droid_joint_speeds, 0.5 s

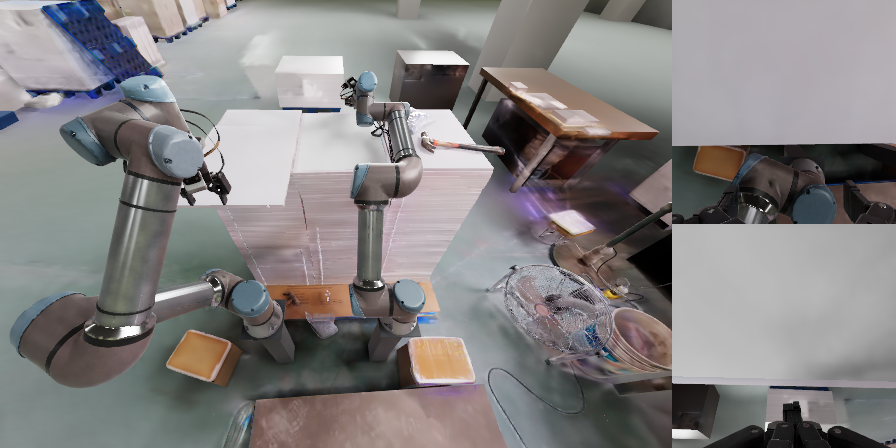R joints 89 -51 42 -133 -85 -3, 928 -135 54, 79 6 -62, -8 100 0, 1. L joints 66 -129 85 -47 -90 157, 159 350 90, 1 0 -100, 0 -100 0, 88. Camera -340 -4 567, 66 -2 -75, -2 -100 1

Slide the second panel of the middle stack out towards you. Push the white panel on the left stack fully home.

[0.00, 0.03, -0.04, 0.01, 0.00, 0.00, 1.00, 0.00, 0.00, 0.00, 0.00, 0.00, 0.00, 0.00]
